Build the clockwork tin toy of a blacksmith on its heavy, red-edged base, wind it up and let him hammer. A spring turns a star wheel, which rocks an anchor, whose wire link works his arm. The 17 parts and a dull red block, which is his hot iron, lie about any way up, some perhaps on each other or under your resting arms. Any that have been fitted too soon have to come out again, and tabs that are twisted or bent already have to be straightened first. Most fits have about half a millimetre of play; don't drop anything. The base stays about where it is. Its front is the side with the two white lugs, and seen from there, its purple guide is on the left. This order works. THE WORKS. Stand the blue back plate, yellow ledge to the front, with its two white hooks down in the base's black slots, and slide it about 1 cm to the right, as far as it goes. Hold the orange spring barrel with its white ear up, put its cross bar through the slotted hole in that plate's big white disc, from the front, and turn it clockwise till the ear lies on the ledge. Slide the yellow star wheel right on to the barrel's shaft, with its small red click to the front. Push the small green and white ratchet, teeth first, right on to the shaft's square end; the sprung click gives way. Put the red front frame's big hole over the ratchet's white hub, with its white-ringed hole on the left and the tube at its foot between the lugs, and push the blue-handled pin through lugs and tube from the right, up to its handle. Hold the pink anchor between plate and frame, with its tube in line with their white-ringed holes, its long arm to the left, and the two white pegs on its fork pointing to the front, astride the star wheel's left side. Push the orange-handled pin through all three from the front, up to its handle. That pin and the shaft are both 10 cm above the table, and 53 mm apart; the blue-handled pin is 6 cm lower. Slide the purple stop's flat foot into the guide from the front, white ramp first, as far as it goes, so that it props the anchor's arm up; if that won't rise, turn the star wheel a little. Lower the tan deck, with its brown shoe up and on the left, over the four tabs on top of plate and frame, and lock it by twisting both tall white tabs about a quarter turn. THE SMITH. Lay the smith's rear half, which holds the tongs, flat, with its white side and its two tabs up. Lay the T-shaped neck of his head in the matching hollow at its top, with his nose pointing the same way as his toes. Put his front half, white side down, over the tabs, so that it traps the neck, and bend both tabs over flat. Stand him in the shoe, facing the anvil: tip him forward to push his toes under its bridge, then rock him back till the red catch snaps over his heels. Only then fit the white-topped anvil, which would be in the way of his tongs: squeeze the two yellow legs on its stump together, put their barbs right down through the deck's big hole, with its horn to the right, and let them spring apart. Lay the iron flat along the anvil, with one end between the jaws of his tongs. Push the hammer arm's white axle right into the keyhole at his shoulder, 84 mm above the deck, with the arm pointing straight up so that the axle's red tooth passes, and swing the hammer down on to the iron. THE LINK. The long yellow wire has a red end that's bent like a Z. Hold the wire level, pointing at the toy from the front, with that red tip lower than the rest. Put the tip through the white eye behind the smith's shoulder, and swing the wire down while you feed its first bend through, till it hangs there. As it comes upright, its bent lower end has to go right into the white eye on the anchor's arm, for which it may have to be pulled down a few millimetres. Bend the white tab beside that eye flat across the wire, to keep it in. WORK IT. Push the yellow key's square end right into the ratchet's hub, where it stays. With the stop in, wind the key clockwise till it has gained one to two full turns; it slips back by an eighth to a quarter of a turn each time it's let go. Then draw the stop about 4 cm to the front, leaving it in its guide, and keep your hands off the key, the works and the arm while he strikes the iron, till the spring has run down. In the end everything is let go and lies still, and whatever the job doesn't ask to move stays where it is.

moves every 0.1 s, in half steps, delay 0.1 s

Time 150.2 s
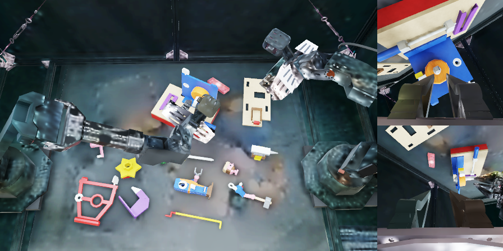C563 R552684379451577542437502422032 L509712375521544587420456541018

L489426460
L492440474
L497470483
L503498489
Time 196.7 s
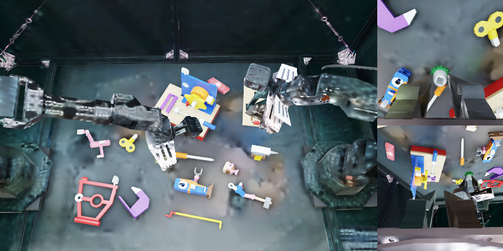C563 R539685355440577523468503405013 L485726340505600497464504593023

L509470432495492469490
L506468435492492469490
L502468431488490467490
L502470442490492473490
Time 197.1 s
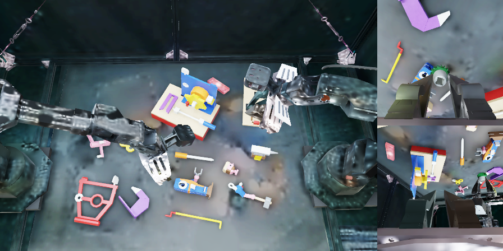C563 R539685355440577523468503405013 L486722328524597494460515590023

L502470439487492473490
L501470432483488469490
L510466428479486462490
L522466431476488462490
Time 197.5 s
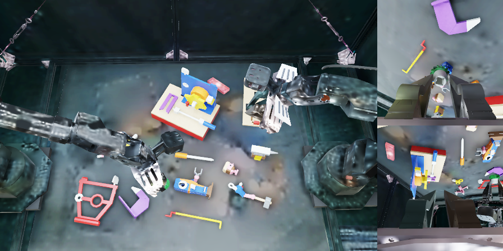C563 R539685355440577523468503405013 L486718319538592490457527586023

L540472449476486462490
L557476464476484464490
L569480479479480464490
L575490488480478466490
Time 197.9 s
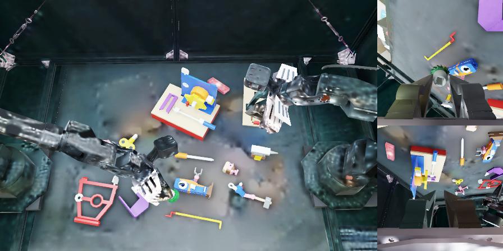C563 R539685355440577523468503405013 L493712310562577482458551575023

L576490501483476466490
L576488509483474466490
L575484519486472466490
L572482527489470466490
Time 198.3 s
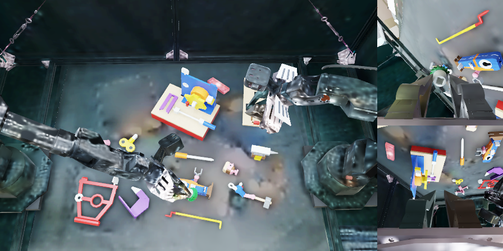C563 R539685355440577523468503405013 L505712311577562486458566562023

L563484539493468467490
L559484546495466469490
L549488553499464470490
L543490558500462472490
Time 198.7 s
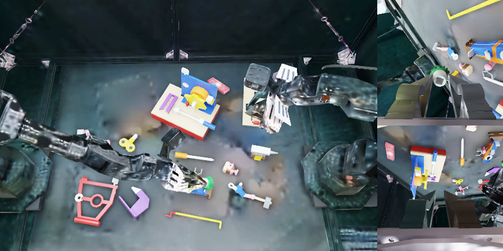C563 R539685355440577523468503405013 L514711318588547500459576550023

L533490562504462473490
L526492564504462476490
L516496565506462477490
L508498568507460479490
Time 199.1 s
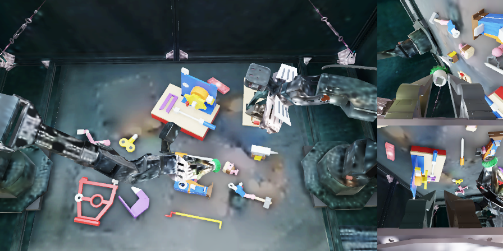C563 R539685355440577523468503405013 L519711330591534523459581541023

L499498568511460480490
L494500568513460482490
L485502565514460486490
L478502563516460487490
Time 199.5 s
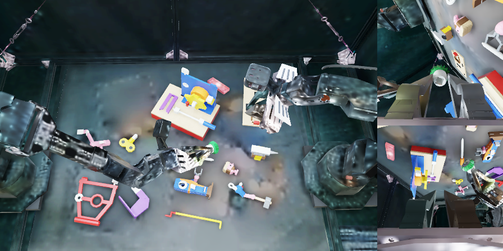C563 R539685355440577523468503405013 L517712343585523547458584535023

L470504561516458487490
L466504559517458489490
L459504555518460493490
L456504549518460496490
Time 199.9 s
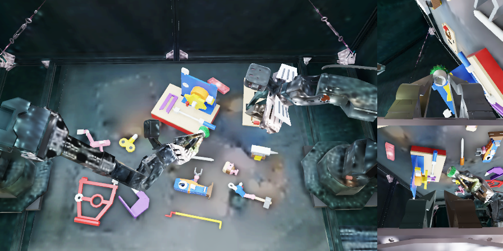C563 R539685355440577523468503405013 L512714353573514567455583532023

L471500528513474496490
L474500522511478497490
L473500521513478499490
L472500522514478500490
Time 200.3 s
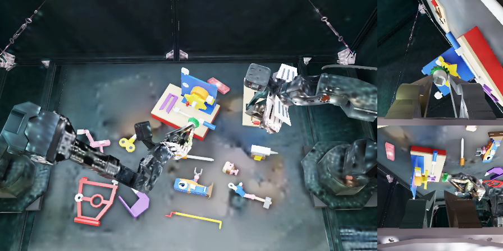C563 R539685355440577523468503405013 L504715361558506581450582529023

L481498515510484499490
L496498516506492500490
L506496517
L510496521503498500490
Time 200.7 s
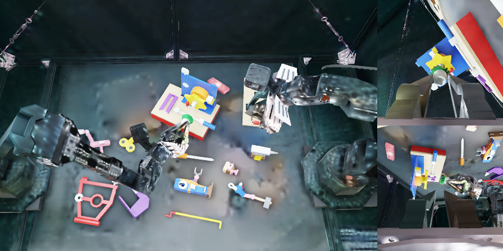C563 R539685355440577523468503405013 L501716364551503586448581528023

L508498523
L510498521504498501490
L511498520
L511496517
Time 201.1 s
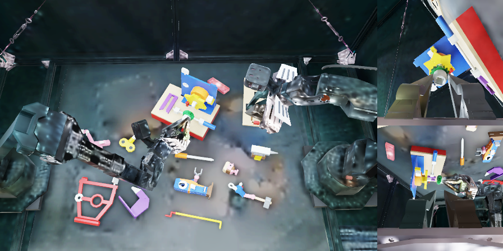C563 R539685355440577523468503405013 L502716367550502587447580528023

L508496514503498500490
L508494509
L506496503
L504496504
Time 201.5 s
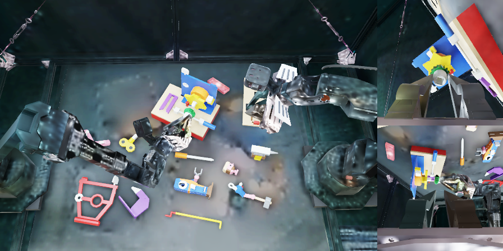C563 R539685355440577523468503405013 L503716369549502587447580528023

L504496504
L504496504
hold
L501496501
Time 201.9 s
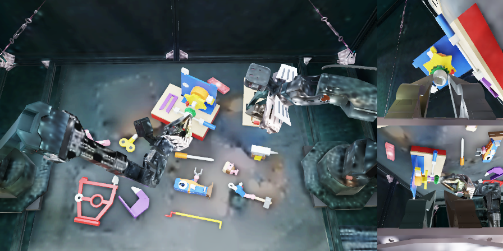C563 R539685355440577523468503405013 L503716369549501587447580528023

hold
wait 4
L504500504501502499490
L507500510
L507500516501502499490
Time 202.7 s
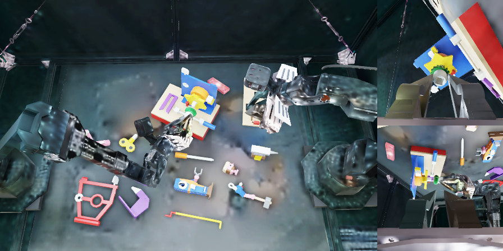C563 R539685355440577523468503405013 L504715369549500587447580529023

L504500516
L503502514
L503502511
L501502510506500509490
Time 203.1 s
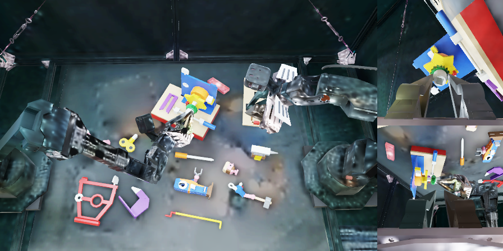C563 R539685355440577523468503405013 L504715372550500587447579531023

L503500509510500518490
L501500507515500530490
L501500507517500534490
L501498507518500535490
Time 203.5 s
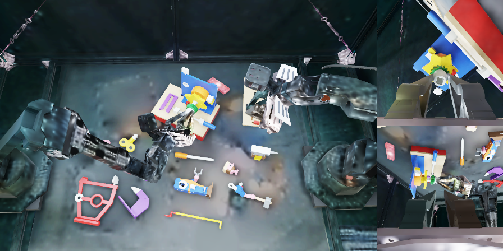C563 R539685355440577523468503405013 L504715372550500587437569537023

L501498507518500535490
L501498507518500535490
L503498506518500535490
L503496506518500535490
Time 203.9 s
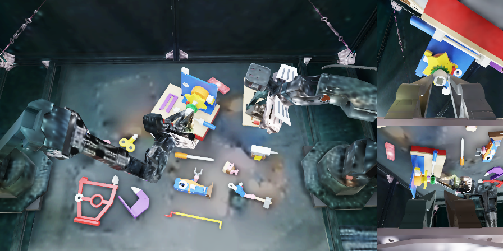C563 R539685355440577523468503405013 L505715372550500586423546545023

L503498506518500535490
L501496507517498534490
L501496507517498534490
L500498506517498534490
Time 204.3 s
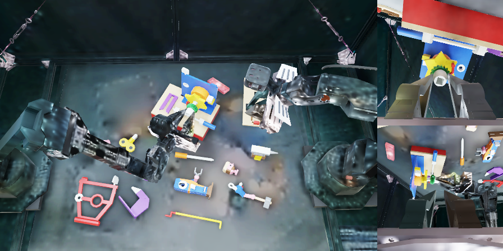C563 R539685355440577523468503405013 L505715372550501586415520549023

L500498508515498535490
L500500508515498535490
L500500508515498535490
L501502507515500535490
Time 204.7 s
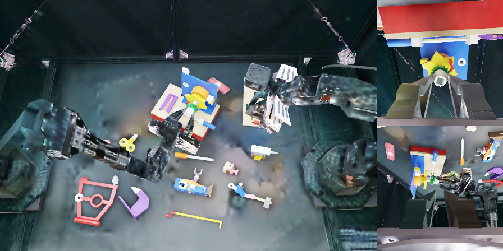C563 R539685355440577523468503405013 L505715372550501587413493550023

L500502508515498535490
L500502508515498535490
L501502510515498535490
L499502510517498534490
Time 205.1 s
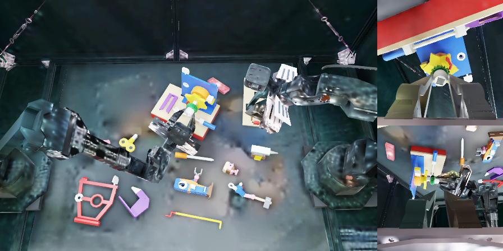C563 R539685355440577523468503405013 L506715372549502587418469547023

L500502508515498533490
L500502508517498534490
L500504511515498535490
L500502511515498535490
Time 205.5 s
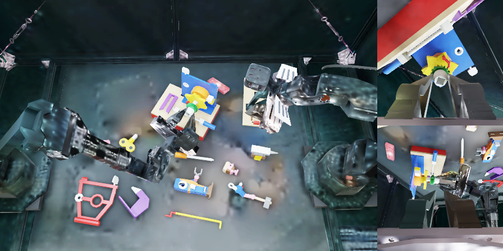C563 R539685355440577523468503405013 L506715372549503587430442541023

L500502511515498533490
L500502511508498520490
L500502511501498507490
L500504511
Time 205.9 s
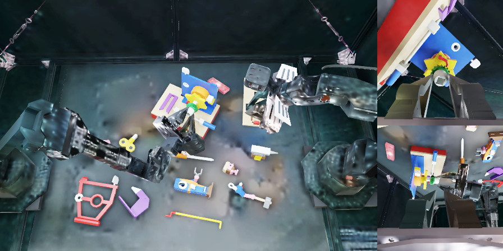C563 R539685355440577523468503405013 L506716372549503587443426535023

L500502511
L499502510
L499502510
L499504510
L499502510
L500502508
L499502510
L499502510
L499502510
L499502510
L499502510
L500502511504498510508
L498502513513498524500
L501504513513498527500
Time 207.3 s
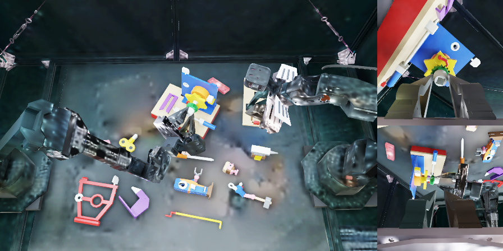C563 R539685355440577523468503405013 L506716372548503587447422532023

L500504517511496523500
L501502516497498497500
L500502517486498474500
L501502518490498484500
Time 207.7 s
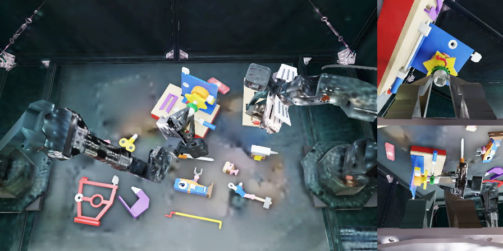C563 R539685355440577523468503405013 L506716372548503588453416529023

L501500521501498504500
L500502523511496523500
L501502521517496531500
L500502523510496521500
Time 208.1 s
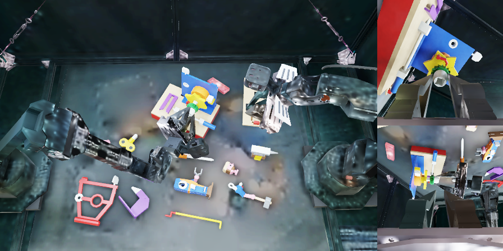C563 R539685355440577523468503405013 L507716372548503588459413526023

L498500521503496506500
L496500521
L496502521
L496502521
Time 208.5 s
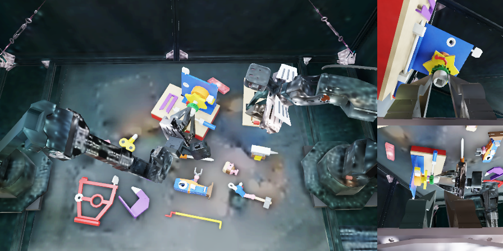C563 R539685355440577523468503405013 L507716372548503588465409523024

L497502520
L497500520
L497500520
L496502521
L496502521
L496502521
L497502520
L497502520
L496502521
L497500520
L497500520490498484500
L497500523483498472500
L498502524480498469500
L498502527483498472500
L498502530496496496500
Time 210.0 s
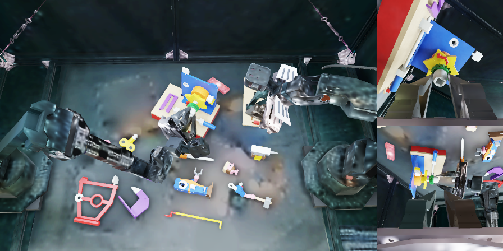C563 R539685355440577523468503405013 L507716372548502587453417529024

L498502530507496518500
L497504531503496514500
L497504528496496499500
L496502527486496480500
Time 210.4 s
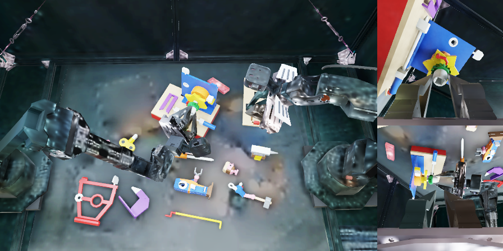C563 R539685355440577523468503405013 L508716373549503587457414527023

L496502527480496469500
L496502527483496474500
L496504527490496487500
L494504525494496494500
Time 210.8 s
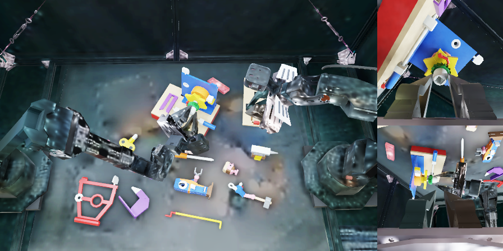C563 R539685355440577523468503405013 L508715373549503587447421532024

L494504525496496496500
L494504523496496496500
L494504523494496497500
L494504523494496497500
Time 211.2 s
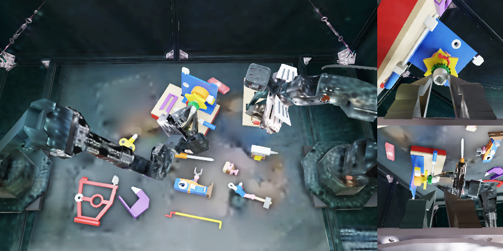C563 R539685355440577523468503405013 L508715373549503587447422532023

L494504523494496497500
L494504523494496497500
L493504521494496497500
L493504521496496496500
L493504521496496496500
L493504521494496497500
L493504521496496499500
L493504521496496499500
L494504520496496499500
L494504520496496499500
L493504521496496499500
L493504521496496499500
L494504517496496499500
L494504514496496499500
L494504511496496499500
L494504508496496499500
L494504508496496499500
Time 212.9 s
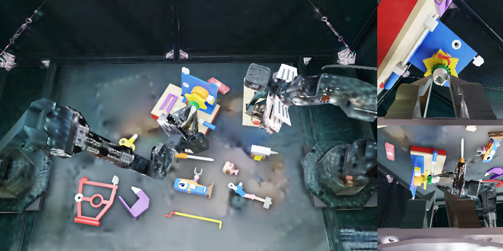C563 R539685355440577523468503405013 L508715374549503587446422533023

L496504507
L496504507
L496504507
L494504508
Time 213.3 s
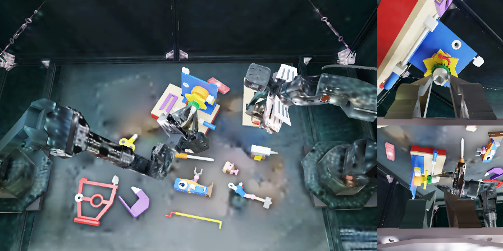C563 R539685355440577523468503405013 L508715374548503587446422533023

L496504507
L496504507
L497504506
L497504506
L497504506
L497504506
L497502506
L497502506
L497502506
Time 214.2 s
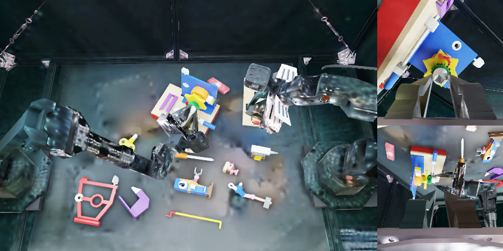C563 R539685355440577523468503405013 L508716374548504588445423533023

L497502506
L497502506
L497502506
L497502506
L497502506
L497502506
L497502506
L499500501500500500514
L501500499500500500510
L501498496500500500505
L504496490
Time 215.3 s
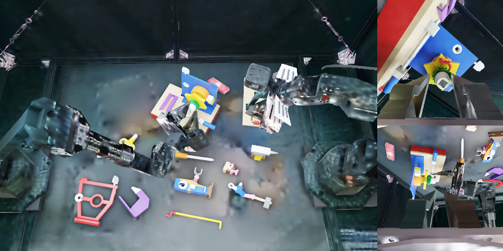C563 R539685355440577523468503405013 L508717375547505588445424534034

L506494489
L506492489
L506494489
L506494489
L507492490
L506492489
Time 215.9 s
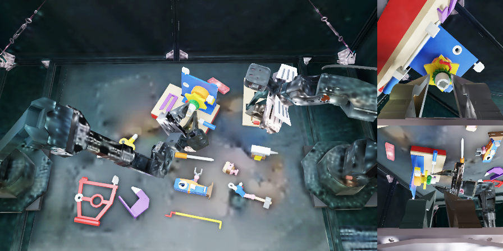C563 R539685355440577523468503405013 L507717375547506588445424534034

L504494490
L506496492
L503498494
L501500493
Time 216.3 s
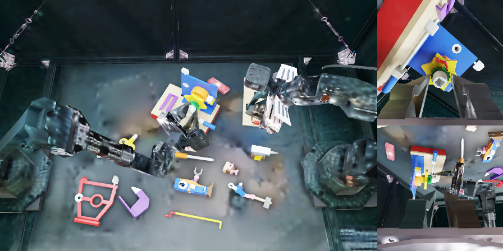C563 R539685355440577523468503405013 L508716375547505588445424533034

L501500496
hold
hold
hold
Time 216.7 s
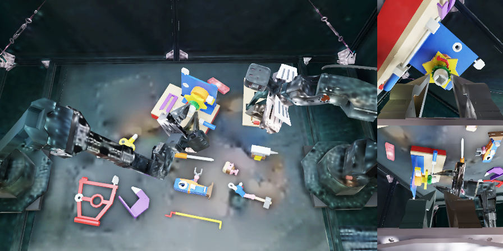C563 R539685355440577523468503405013 L508716374548505588445424534034

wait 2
R496506501489512500520 L485500473501500501506
R493512501477524503520 L471500447500500500506
R494510503482520501511 L473498453
R493506504480520503500 L485496465490506493500
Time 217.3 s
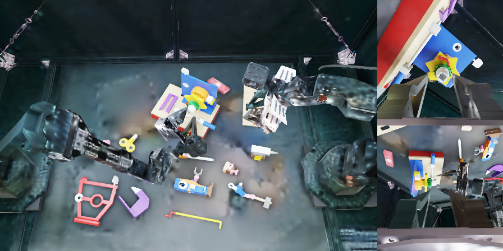C563 R538686355441578521461496408032 L506717369548505588446423533039

R491508508476526504500 L490494479479510487500
R490508510473534504500 L496496487469512483500
R489508511470536504500 L503498489466514480500
R487506510472536505500 L506500489463514480500
